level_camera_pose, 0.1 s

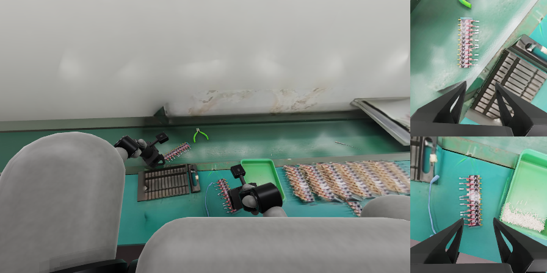R 136 632 288, -15 90 42, 95 0 33, 59. L -208 637 469, 35 89 29, 64 -1 -76, 59. Base. Camera 709, 1 72 70, 100 -1 0
R534658322485590542595500533059 L448659367535589529564499424059 B500500500

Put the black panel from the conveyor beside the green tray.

done
